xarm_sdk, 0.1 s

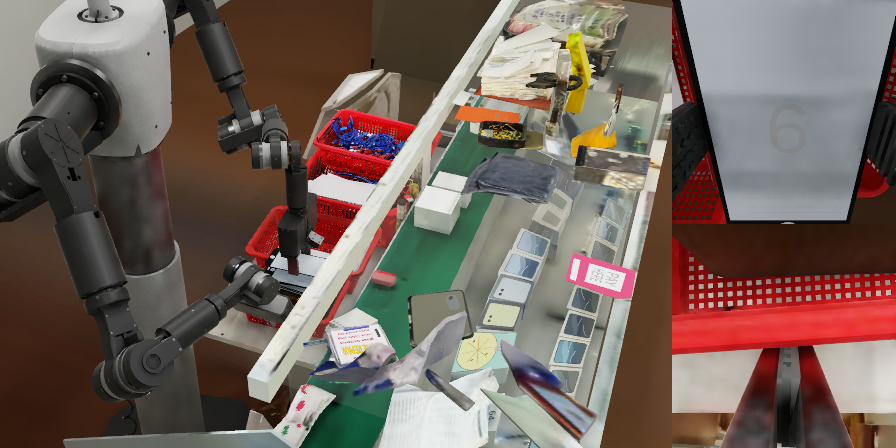R 359 -166 56, 13 45 -88, 96 -27 0, 0. L 403 -56 148, 0 -1 -100, -18 -98 1, 71. Camera 697 -1509 1366, -11 79 -60, 99 14 0
right.set_servo_cartesian([359.0, -165.7, 56.3, -179.8, -28.1, 74.0])
right.set_gripper_position(0)
left.set_servo_cartesian([403.0, -55.8, 148.5, 179.3, -0.4, -10.3])
left.set_gripper_position(754)

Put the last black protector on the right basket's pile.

right.set_servo_cartesian([358.4, -164.3, 58.1, -179.9, -28.6, 74.1])
left.set_servo_cartesian([404.6, -61.7, 129.9, 179.9, -0.4, -10.6])
left.set_gripper_position(722)
